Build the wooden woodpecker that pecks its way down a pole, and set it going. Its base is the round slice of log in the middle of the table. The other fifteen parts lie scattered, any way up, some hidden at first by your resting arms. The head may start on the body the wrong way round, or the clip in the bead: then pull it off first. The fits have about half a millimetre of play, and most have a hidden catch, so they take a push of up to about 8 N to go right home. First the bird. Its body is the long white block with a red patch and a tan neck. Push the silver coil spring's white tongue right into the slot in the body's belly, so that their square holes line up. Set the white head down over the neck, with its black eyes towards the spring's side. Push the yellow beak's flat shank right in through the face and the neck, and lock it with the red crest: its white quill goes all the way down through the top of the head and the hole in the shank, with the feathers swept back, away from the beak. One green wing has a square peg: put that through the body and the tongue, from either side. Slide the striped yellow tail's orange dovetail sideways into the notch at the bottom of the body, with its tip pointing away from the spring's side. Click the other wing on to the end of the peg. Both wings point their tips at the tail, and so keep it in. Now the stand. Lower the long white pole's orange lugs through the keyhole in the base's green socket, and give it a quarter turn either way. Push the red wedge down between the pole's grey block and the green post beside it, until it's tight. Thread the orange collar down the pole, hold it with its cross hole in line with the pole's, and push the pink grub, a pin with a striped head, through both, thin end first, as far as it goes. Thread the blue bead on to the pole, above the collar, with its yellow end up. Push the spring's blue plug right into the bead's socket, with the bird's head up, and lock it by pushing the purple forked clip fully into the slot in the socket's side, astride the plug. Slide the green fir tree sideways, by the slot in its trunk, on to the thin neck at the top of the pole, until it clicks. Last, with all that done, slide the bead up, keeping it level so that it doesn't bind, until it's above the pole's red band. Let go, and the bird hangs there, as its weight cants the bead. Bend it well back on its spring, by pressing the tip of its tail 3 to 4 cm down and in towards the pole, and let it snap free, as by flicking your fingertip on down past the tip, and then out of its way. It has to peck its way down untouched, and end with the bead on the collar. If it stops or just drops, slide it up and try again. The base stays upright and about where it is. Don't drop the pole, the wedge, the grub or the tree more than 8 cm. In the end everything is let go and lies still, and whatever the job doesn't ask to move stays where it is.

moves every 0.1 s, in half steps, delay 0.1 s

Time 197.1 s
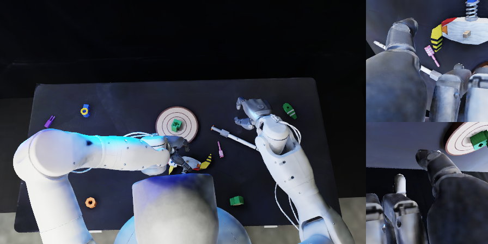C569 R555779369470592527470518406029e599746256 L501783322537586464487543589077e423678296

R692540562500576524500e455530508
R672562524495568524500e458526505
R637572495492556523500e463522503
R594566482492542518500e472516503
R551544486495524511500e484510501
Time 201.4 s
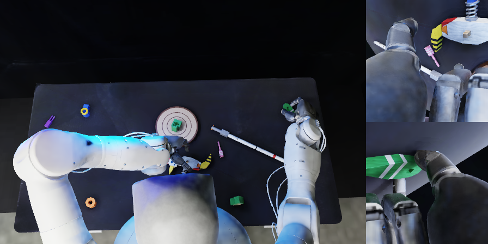C569 R605807383473586542415499447027e585751266 L501783322537586464487543589077e423678296

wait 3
R500488500
R500476500
R501470503
R501470503
R499470502
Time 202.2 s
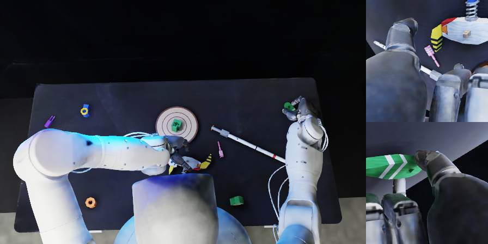C569 R605802382473587542415499447027e586751265 L501783322537586464487543589077e423678296

R499482502
R499494502
R499496502
R499496502
R499496502
R498496504
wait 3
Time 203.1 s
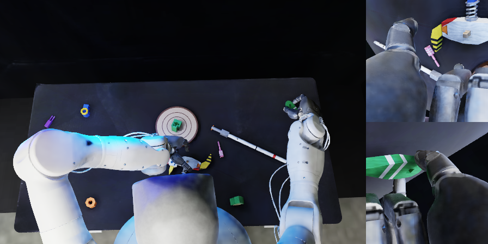C569 R605799382473587542415499447027e586751264 L501783322537586464487543589077e423678296

hold
L490502498504504500500
L479504493507506499500
L477504494507504499500
L480502495507504499500e504480495
L483502494505504498500e510478498
L486502496504504500500
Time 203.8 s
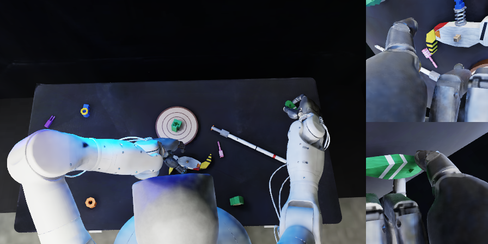C569 R605799383473587542415499447027e586751264 L496784320536587467491538592077e422675295

L488502497
L488502497504502500500
L488502497505504498500
L490500498
L490500498503502499500
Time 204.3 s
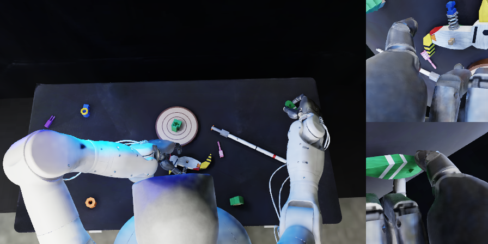C569 R605799383473587542415499447027e586751264 L493784319536588469494535593077e421674294

L490502498504502500500e505490498
L492502498e507492499
L495500497502502501500
L495500497
L494500499503502499500
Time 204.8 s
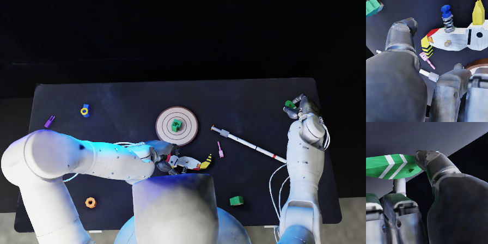C569 R605799383473587542415499447027e586751264 L490785318535589471495533594077e421672293

L492502498
L492502498503502499500
L494500499
L495500497503502499500
L495500497
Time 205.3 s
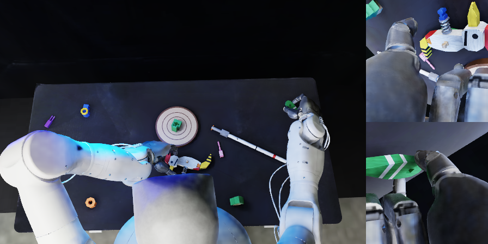C569 R605799383473587542415499447027e586751264 L488785318535589472497531595077e420672293

L494500499502502501500
L494502499
L496502498503500499500
L498500499
hold
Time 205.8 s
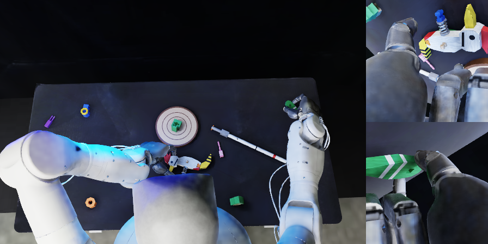C569 R605799383473587542415499447027e586751264 L487785318535590474498529596077e419672293

hold
hold
R500488500
R500476500
R503480497
R503494497
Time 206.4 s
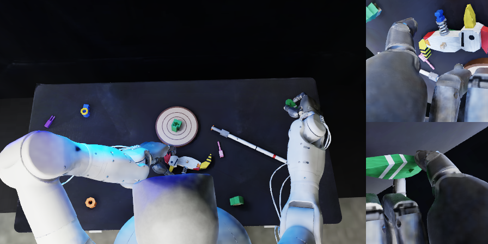C569 R605796383473586542415499447027e587751264 L487785318535590474498529596077e419672293

R501500498
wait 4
R486502498499496497490e497502497
R444502496502488492490e491512487
R392500490505478489490e482524472
R349494479508470486490e474532460
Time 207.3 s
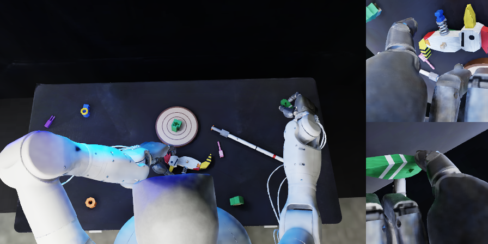C569 R596795382473587541419503442027e585753261 L487785318535590474498529596077e419672293

R324488466510468487490e470534451
R319480452513468491490e469532448
R337472447513472495490e472526450
R372470452512478499490e479518460
R424480469508488502490e488510474
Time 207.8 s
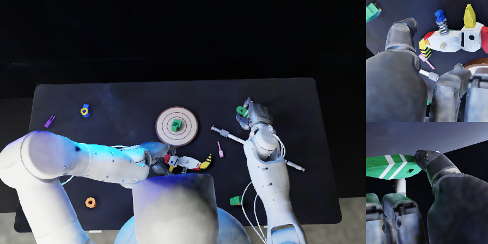C569 R552789371469585543439517423027e578761249 L487785318535590474498529596077e419672293

R473494487e495504491
R496498498
hold
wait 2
L487498499
L477494498
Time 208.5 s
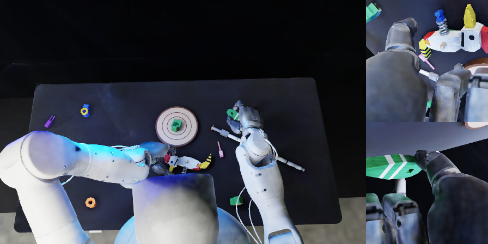C569 R545788368467584544442518421027e577762246 L487785317535590474498529596077e419672292

L474492499
L474494499
L474494499
L472494498
L474494499
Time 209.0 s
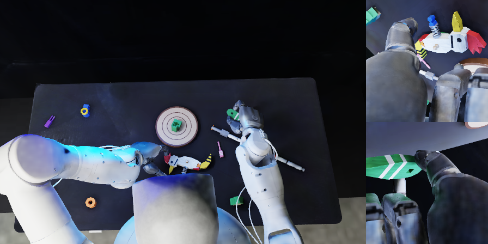C569 R545788368467584544442519421027e577762247 L479784317535590474498529596077e414669289

L478494499
L478496499
L480496500
L483496499
L483496499
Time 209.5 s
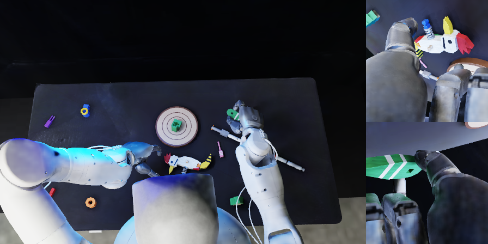C569 R545788368467584544442519421027e577762247 L474782317535590474498529596077e411668286

L485496500
L487496499
L489498499
L489498499
L491498500
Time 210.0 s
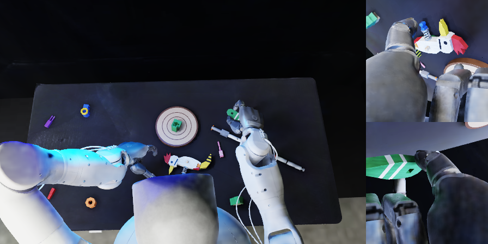C569 R545788368467584544442519421027e577762247 L470781316535590474498529596077e409666284

L492498498
L492498498
L493498501
L493498501
L494498499
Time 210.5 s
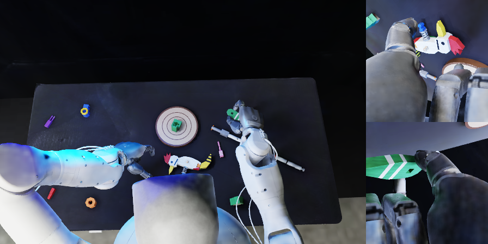C569 R545788368467584544442519421027e577762247 L468781316535590474498529596077e407666283

L494498499
L494498499
L494498499
L494498499
L493498501
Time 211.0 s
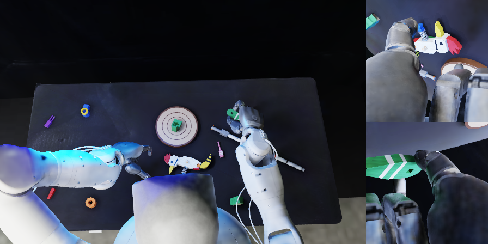C569 R545788368467584544442519421027e577762247 L466780316535590474498529596077e406665282

L493500501
L494500499
hold
hold
hold
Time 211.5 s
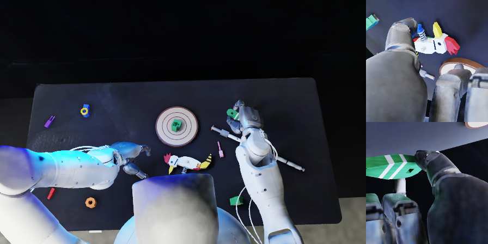C569 R545788368467584544442519421027e577762246 L465780316535590474498529596077e406665281

hold
R474482490500494500490e499500497
R417442466500484500490e496502494
R384418442502476501490e491504491
R409434449502480501490e493504492
R464476477500492500490e497502497
R494498495
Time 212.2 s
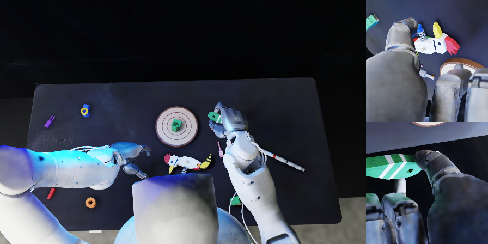C569 R526773359461583540453520414027e576762245 L465780316535590474498529596077e406665281

hold
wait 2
R468528463494494499490e504502482
R405586375479484502490e511504441
R366620302467478505490e520500414
R397590327471482506490e516496431
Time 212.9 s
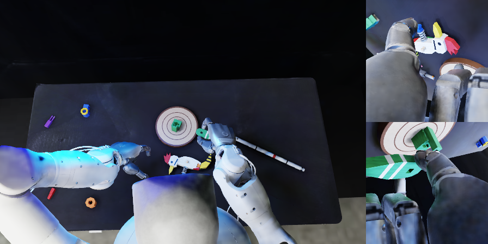C569 R512785340457586528461510409027e577763238 L465780316535590474498529596077e406665281

R462534425488492503490e508496468
R495506487
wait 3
R500502500
R501506498
R501508498
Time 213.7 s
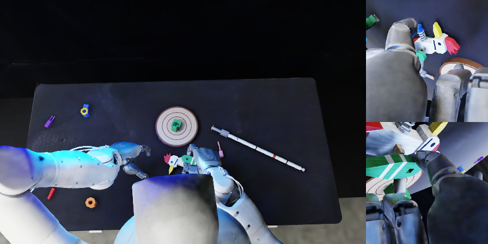C569 R503793325454587517466501406027e579762230 L465780316535590474498529596077e406665281

R499506497
R499506497
R501508498499500502490
R501508498
R500506500
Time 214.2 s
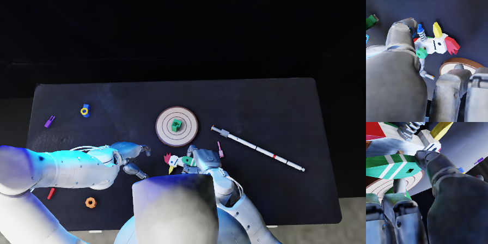C569 R503795324454587517466501406027e579762230 L465780316535590474498529596077e406665281

hold
Re491504491
Re491504491
hold
hold
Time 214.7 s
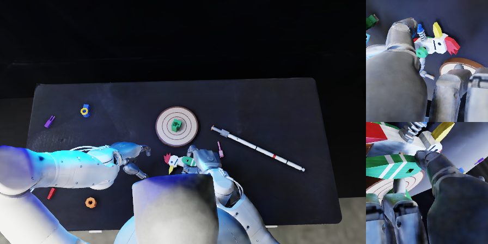C569 R503795324454587517466500406027e578763229 L465780316535590474498529596078e406665281

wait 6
R501500498
R501504498
R500506500
R500504500
R500504500
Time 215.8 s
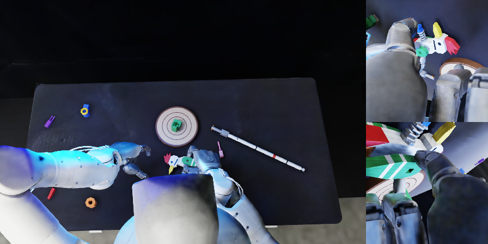C569 R503796324454587517466500406027e578763229 L465780316535590474498529596078e406665281

R500508500
R500506500
Re490502493
Re491502491
hold
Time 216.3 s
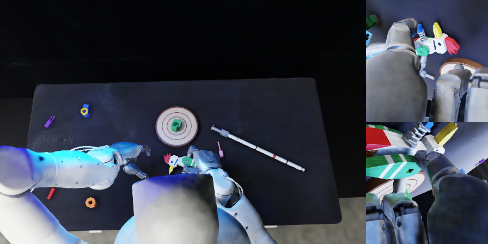C569 R503797324454587517466501406027e577763228 L465780316535590474498529596078e406665281

hold
hold
R500504500
R500506500
R500506500
R500506500
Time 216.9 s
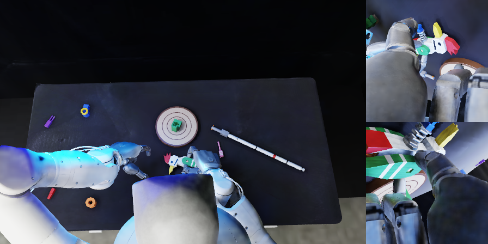C569 R503798324454587517466500406027e577763228 L465780316535590474498529596078e406665281

R500508500
R500508500
R501508498
R501510498
R501510498
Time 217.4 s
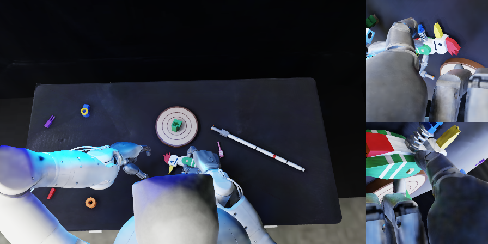C569 R503799325453586518466501406027e577763228 L465780316535590474498529596078e406665281

R502508496
R502508496
R503510497
R503508497
R503508495
R503510495
R503508497
R503508497
R503510495
R503510495
R503508497
R503508497
R503504495
R503500495
R503500497
hold
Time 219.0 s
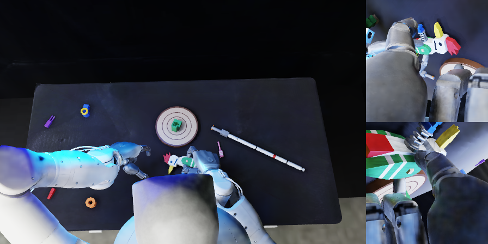C569 R503799324453587518466501406027e577763228 L465780316535590474498529596078e406665281

hold
hold
R503502499498500499521
R503502499498500499521
R500502500500500500515
hold
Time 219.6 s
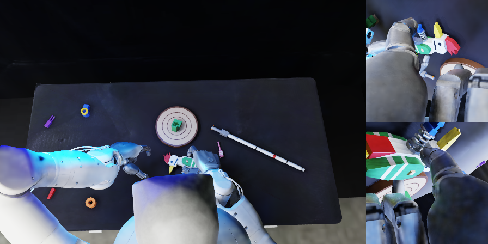C569 R503799324454587517466500406041e577763228 L465780316535590474498529596078e406665281

hold
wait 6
R503488499
R503488499e513496506 Le502498501
R507486499
R510476498
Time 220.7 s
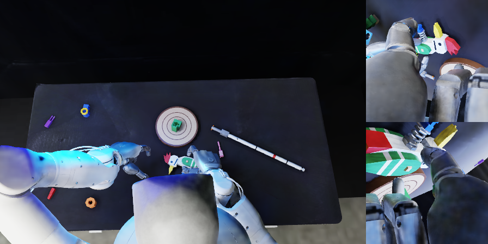C569 R503797324453587517466500406041e578763228 L465780316535590474498529596078e406665281

R508476497
R505488498e507498503 Le500500500
R505486498
R504488500e507498503 Le500500500
R506488501
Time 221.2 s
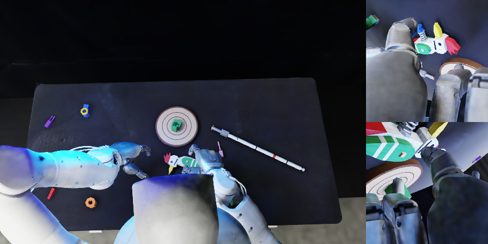C569 R505792323453587517466500406041e580762228 L465780316535590474498529596078e406665281

R504492500e505498503 Le500500500
R504486500
R503488499
hold
hold
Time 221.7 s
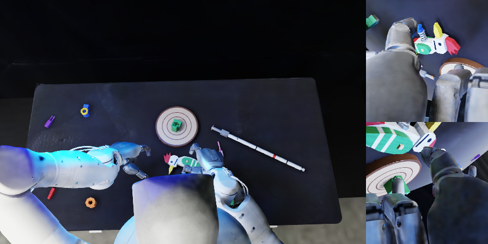C569 R505789323453587517466500406041e581761229 L465780316535590474498529596078e406665281

hold
R528510511498502495500e508496502
R594532534495504487500e528488502
R668544555493508477500e548478500
R719536559490512473500e559470501
R730514551489512477500e561466502
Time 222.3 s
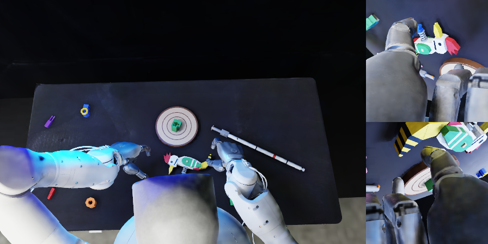C569 R532796332465593515462501408042e587758229 L465780316535590474498529596078e406665281

R697494536490512482500e551468504
R623486519495508491500e532478502
R544492505e512492499
R506500501
hold
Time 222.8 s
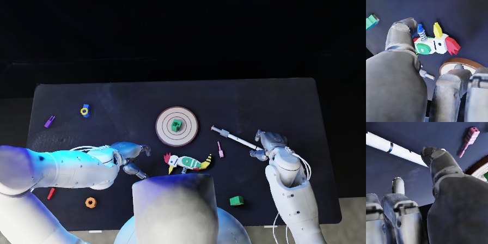C569 R567795338476596512455500411042e597753229 L465780316535590474498529596078e406665281

hold
hold
R498508504500500500485
R499516506500498500485
R501518507
R501516507
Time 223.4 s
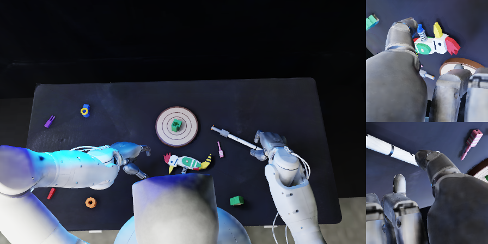C569 R567798339476596511456500410028e597753230 L465780316535590474498529596078e406665281

R500508504
R500506504
R499510506
R499512506
R500510504
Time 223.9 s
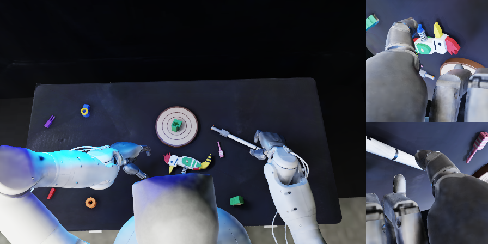C569 R567801340476596511456500410028e596753231 L465780316535590474498529596078e406665281

R500508504
R500508504
R500508504
R501504503
R499504502e509494504
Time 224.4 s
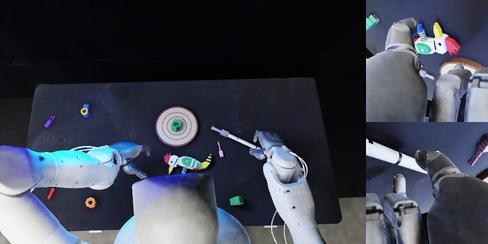C569 R567803341476596511456500410028e596754232 L465780316535590474498529596078e406665281

R499506502e509494504
R502506501
R500506500
R499506502
R499508502
